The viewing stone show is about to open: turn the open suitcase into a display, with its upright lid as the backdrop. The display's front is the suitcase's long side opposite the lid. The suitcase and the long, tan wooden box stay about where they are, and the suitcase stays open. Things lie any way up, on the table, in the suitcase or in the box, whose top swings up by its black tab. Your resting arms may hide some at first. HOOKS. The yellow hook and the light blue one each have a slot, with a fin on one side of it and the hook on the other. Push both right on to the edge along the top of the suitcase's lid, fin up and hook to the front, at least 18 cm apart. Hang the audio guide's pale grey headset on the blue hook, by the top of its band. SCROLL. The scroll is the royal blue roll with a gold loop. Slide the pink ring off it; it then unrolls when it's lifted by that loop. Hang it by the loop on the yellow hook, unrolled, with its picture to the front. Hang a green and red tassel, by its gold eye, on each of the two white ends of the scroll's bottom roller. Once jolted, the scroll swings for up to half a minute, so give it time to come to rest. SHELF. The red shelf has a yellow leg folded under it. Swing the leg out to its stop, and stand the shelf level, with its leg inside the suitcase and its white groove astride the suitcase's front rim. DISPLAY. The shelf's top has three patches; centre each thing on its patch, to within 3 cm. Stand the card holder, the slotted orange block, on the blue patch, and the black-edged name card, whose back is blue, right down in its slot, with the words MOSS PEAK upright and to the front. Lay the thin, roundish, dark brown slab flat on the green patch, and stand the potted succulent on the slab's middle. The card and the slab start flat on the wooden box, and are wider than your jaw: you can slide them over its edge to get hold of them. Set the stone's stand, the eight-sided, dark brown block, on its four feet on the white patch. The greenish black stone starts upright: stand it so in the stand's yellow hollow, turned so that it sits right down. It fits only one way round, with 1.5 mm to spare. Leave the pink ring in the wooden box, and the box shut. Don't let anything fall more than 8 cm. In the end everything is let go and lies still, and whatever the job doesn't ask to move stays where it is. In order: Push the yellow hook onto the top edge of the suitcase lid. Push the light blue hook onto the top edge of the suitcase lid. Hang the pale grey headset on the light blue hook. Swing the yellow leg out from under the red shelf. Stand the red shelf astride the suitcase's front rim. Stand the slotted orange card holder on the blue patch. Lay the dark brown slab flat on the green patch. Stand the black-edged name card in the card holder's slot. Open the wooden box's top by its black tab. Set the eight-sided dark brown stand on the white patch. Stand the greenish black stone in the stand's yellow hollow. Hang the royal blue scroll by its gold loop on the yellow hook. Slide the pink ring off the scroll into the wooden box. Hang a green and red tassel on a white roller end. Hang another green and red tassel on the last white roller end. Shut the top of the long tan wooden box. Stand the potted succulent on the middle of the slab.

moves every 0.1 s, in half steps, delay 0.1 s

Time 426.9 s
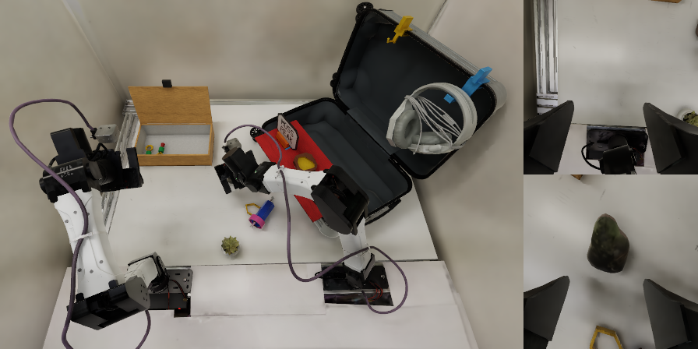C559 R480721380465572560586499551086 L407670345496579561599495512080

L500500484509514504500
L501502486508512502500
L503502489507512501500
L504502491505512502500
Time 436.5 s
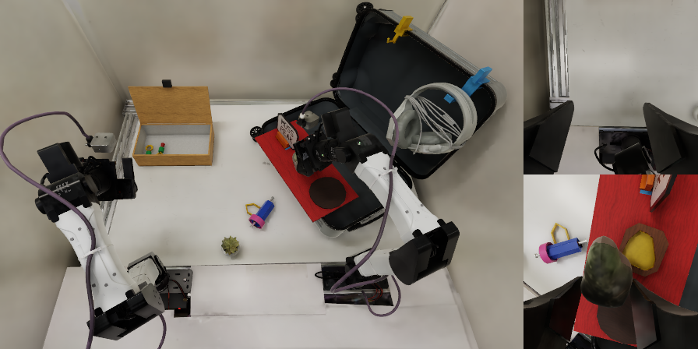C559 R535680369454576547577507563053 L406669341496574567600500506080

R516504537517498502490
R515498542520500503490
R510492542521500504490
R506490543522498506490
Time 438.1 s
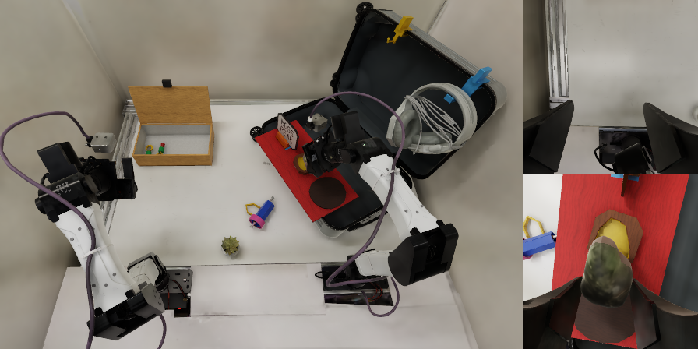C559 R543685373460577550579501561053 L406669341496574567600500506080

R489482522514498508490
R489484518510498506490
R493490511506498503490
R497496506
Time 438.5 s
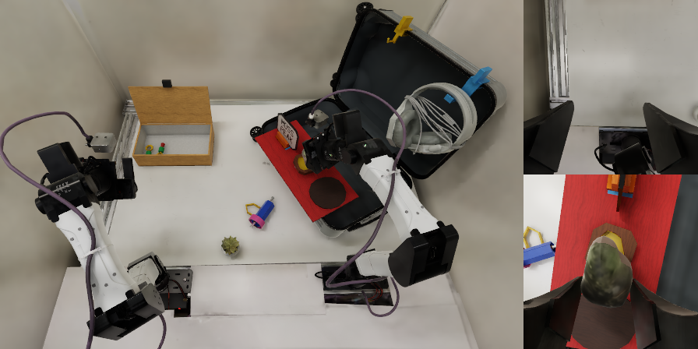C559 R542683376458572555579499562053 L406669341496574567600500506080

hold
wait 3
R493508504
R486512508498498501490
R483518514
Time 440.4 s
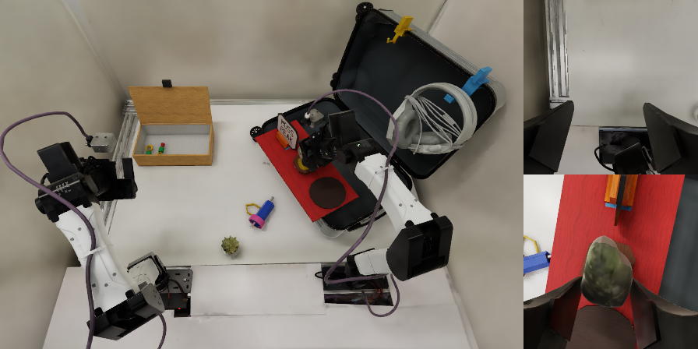C559 R540687380456571555578499563053 L406669341496574567600500506080

R493516499
R497512499
R500506500
hold
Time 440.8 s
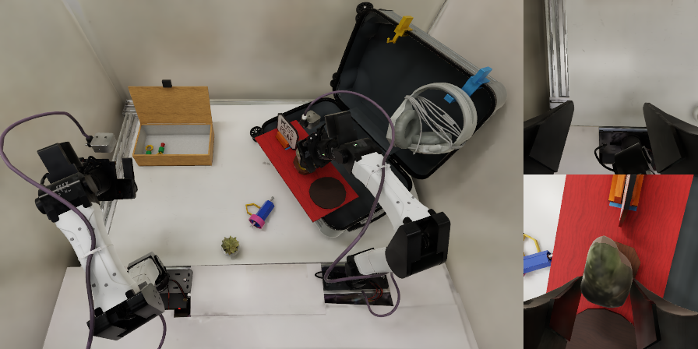C559 R538689380456572554577499564053 L406669341496574567600500506080

hold
hold
R500502500
R500504500
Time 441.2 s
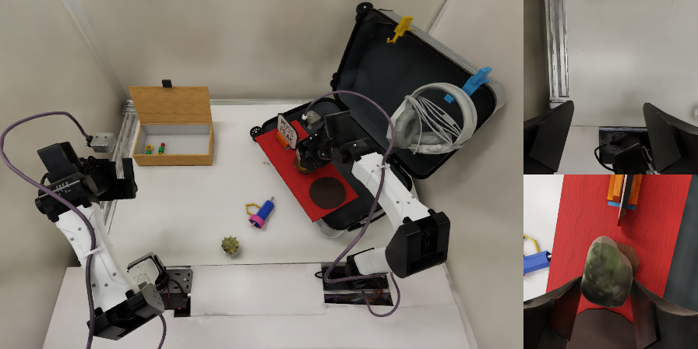C559 R539689380457572554578499563053 L406669341496574567600500506080

R500508500
R502510499
R503510501
R505510502
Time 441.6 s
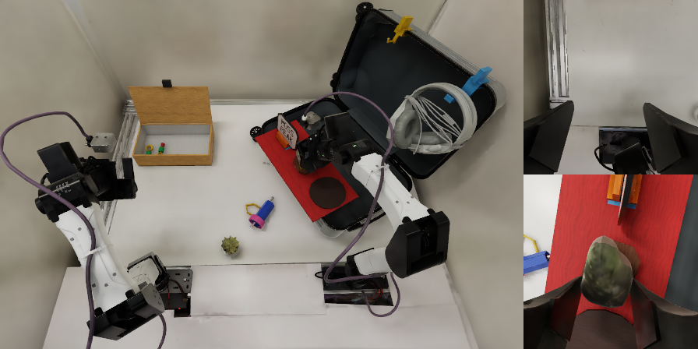C559 R539690380457573554578499563053 L406669341496574567600500506080

R504508502
R504508502
R504508502
R504508502
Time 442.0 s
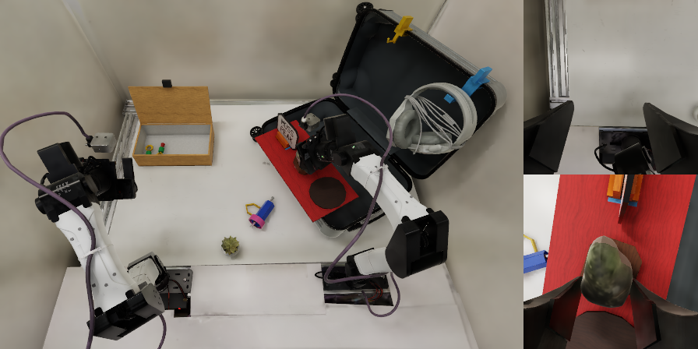C559 R539692380457573554578499563053 L406669341496574567600500506080

R504508502
R504508502
R504504502
R505504502
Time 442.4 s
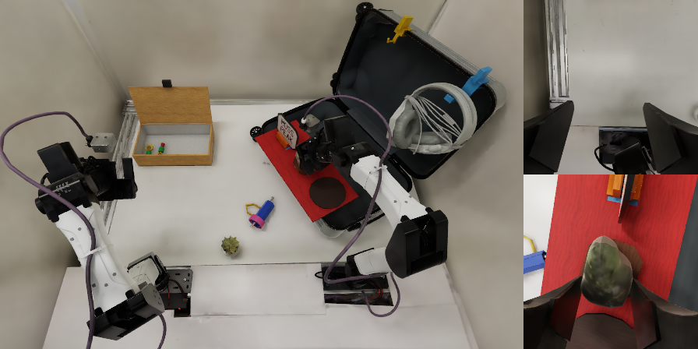C559 R539693380457572554578499563053 L406669341496574567600500506080

R504504500
R504504500
R506504499
R506504499
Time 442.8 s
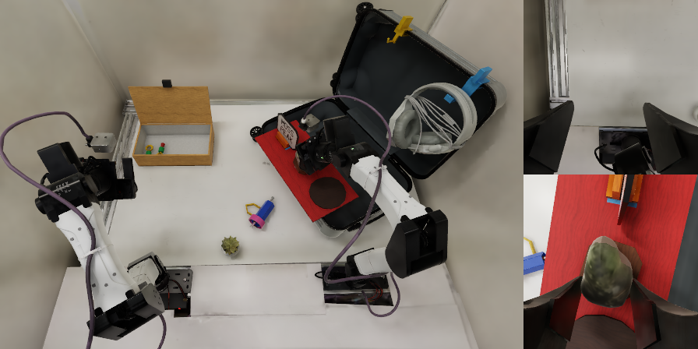C559 R538693380457572555578499563053 L406669341496574567600500506080

R503504498
R502504496
R502504496
R502504496
R502504496
R502504496
R502504496
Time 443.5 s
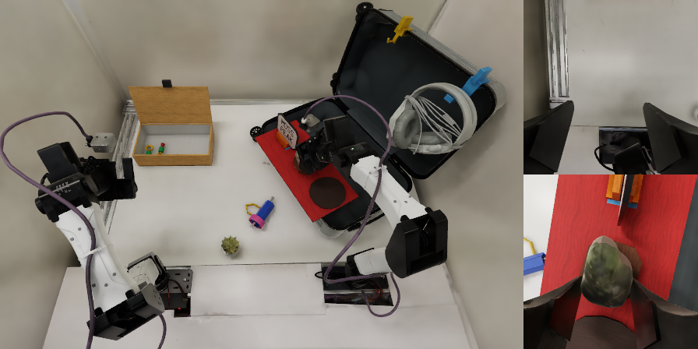C559 R538693380456572554578499563053 L406669341496574567600500506080

R502502496
R502502496
R502502496
R502502496
R502502496
R502502496
R502502496
R502502496
R502502496
R502502496
R502502496
R502502496
R502502496499500498520
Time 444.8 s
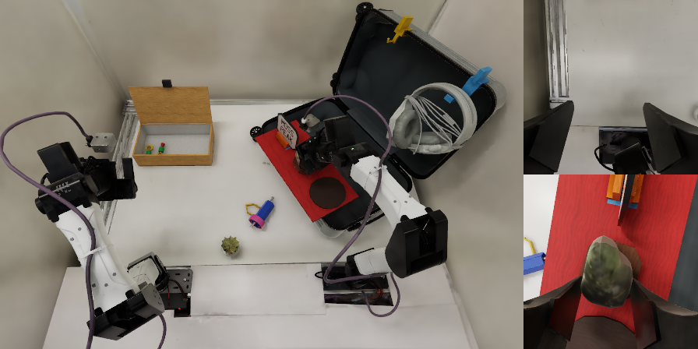C559 R538693380456572554577499563053 L406669341496574567600500506080

R502502496500500500520
R502502496500500500519
hold
R497490506
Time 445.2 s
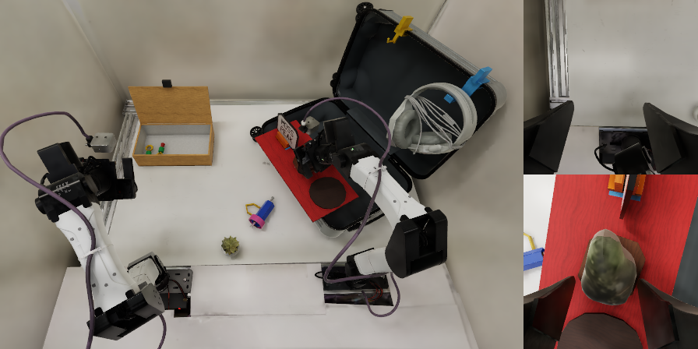C559 R539695379457574552577500564072 L406669341496574567600500506080

R496488509
R496488509
R503476498
R512464489
R518442478
R522426469
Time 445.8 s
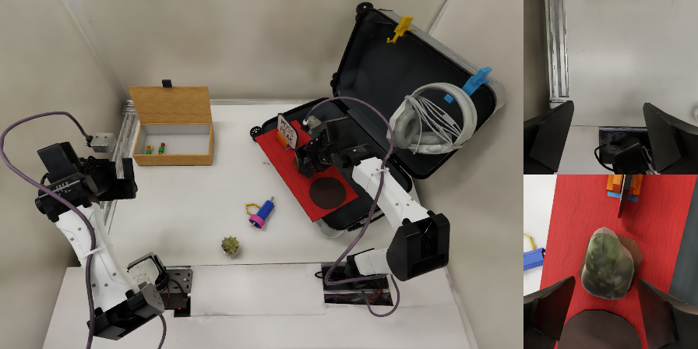C559 R541691378457572555578499563072 L406669341496574567600500506080

R501406474503490501500
R480388481504484500500
R442394482506472499500
R414410482503464498500
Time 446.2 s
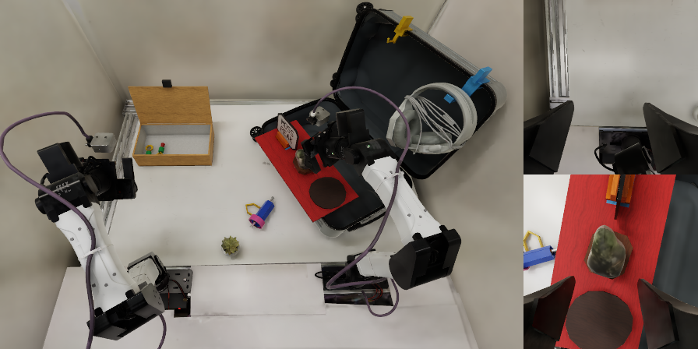C559 R541674376455567558576495565072 L406669341496574567600500506080

R392462476492460493500
R394504475481462490500
R407526474477468488500
R415538472474474487500
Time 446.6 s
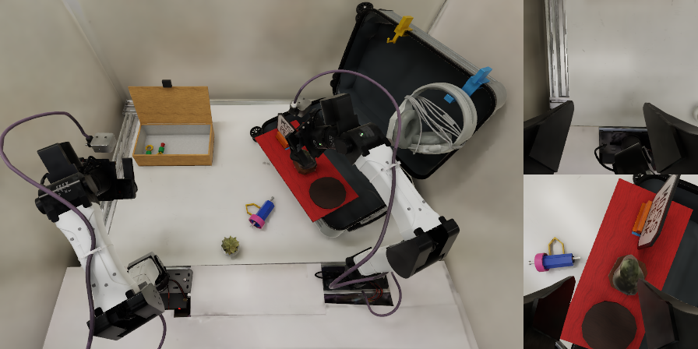C559 R525669374446570547562495578072 L406669341496574567600500506080

R417542471473476485500
R420546472473478485500
R424558472471484482500
R432566469470488480500
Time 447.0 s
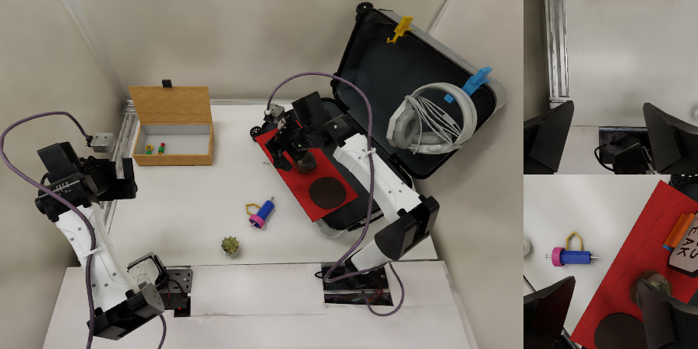C559 R513675370446578532552500586072 L406669341496574567600500506080

R436568467469490478500
R442572466470492476500
R445576467473494472500
R451580466473496469500
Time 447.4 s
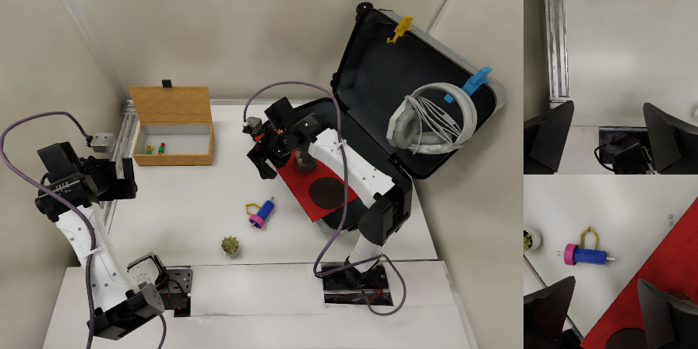C559 R504686366453587518546506589072 L406669341496574567600500506080

R457584465475498468500
R464586465476500465500
R469584465479502466500
R474584466481504462500
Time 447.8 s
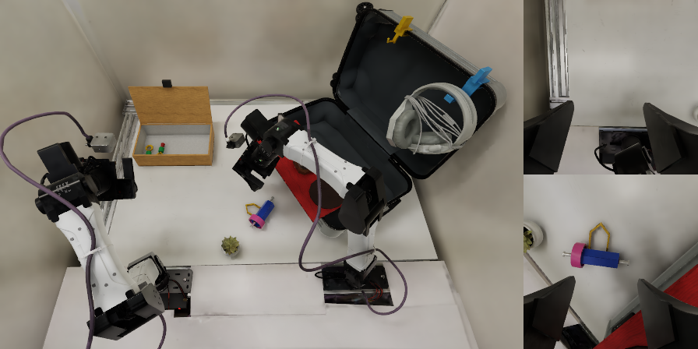C559 R497699362466594507544510589072 L406669341496574567600500506080

R481584467483504461500
R489580469484504463500
R495558475488504470500
R502548478490506474500
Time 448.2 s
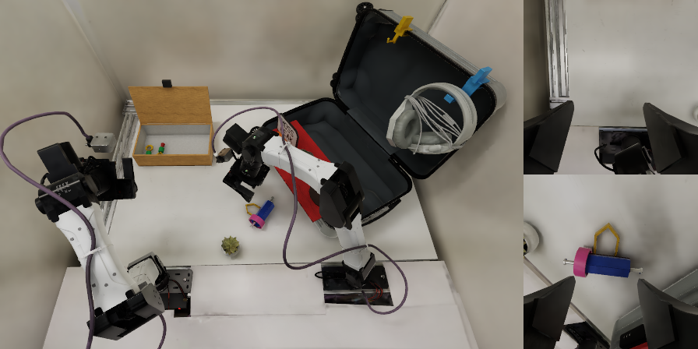C559 R494711358480598499545510589072 L406669341496574567600500506080

R503538480493506476500
R501538481494504478500
R502540478493502476500
R503538480493502479500
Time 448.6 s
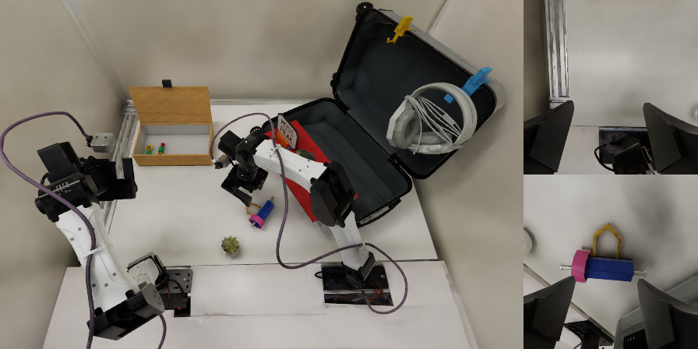C559 R494715357487599498547508588072 L406669341496574567600500506080

R502532483494502481500
R505528484495504482500
R502526483495504482500
R501526481495502482500
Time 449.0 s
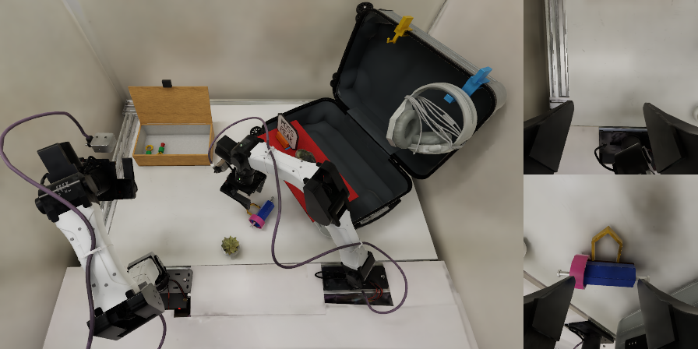C559 R494719357491600497548507588072 L406669341496574567600500506080

R502524483495502482500
R504518482494502485500
R506512485495502487500
R506508485496502489500
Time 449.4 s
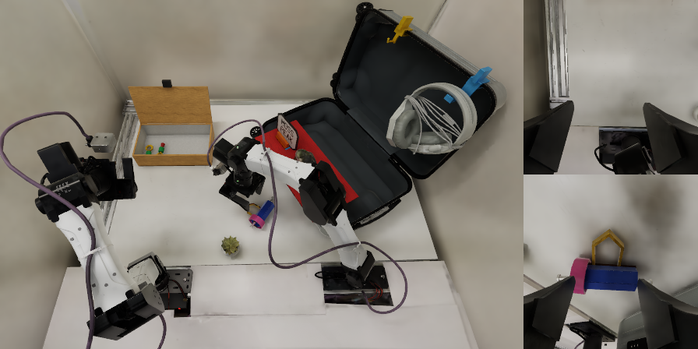C559 R493721356494600497548506587072 L406669341496574567600500506080

R504508486496500489500
R504510486496500489500
R504510486497500490500
R505508488496500493500
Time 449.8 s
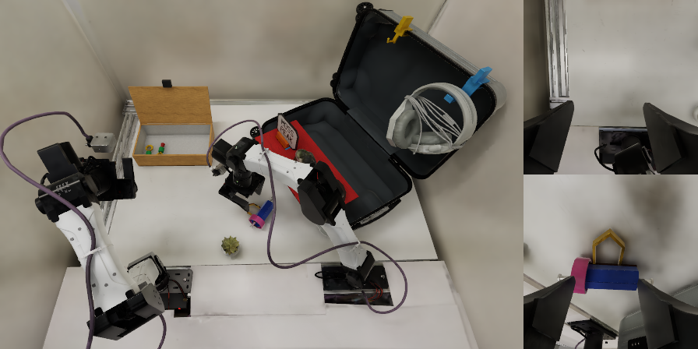C559 R493721355497600496548505587072 L406669341496574567600500506080

R505502493
R504500500
hold
hold
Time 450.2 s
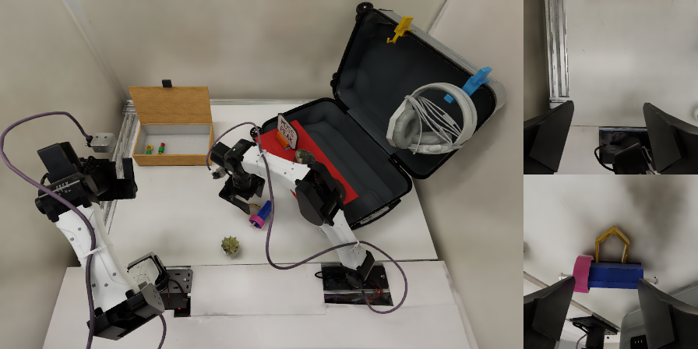C559 R494722354499600495549505587072 L406669341496574567600500506080

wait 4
R503508505501502502500
R506516506500504504500
R507532505500506504500
R511546503498508505500
R509546504500508504500
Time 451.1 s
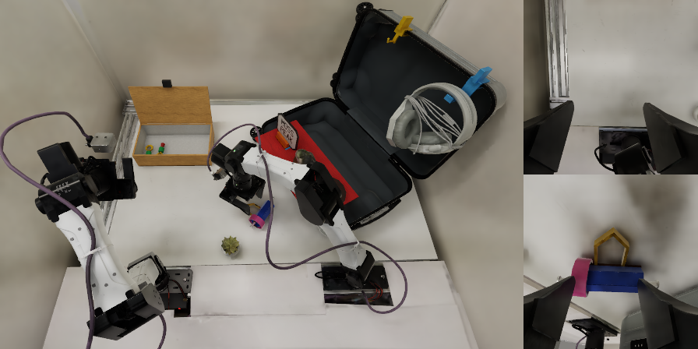C559 R495726354500600494549506587072 L406669341496574567600500506080

R501538506502506508500
R496528505502504508500
R496518505502504508500
R497516502501502506500
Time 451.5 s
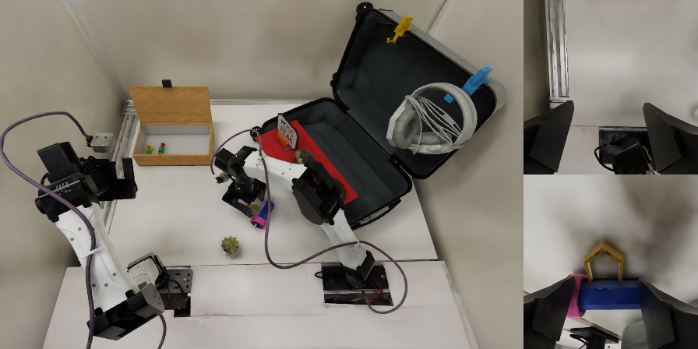C559 R495731354498600495550505586072 L406669341496574567600500506080

R499518498
R500522496
R502524495
R501526493
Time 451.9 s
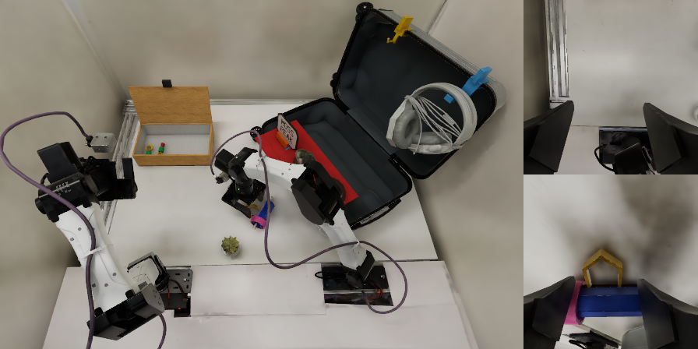C559 R495732355497600496550505586072 L406669341496574567600500506080

R502524492
R502520492
R502516492
R502514492
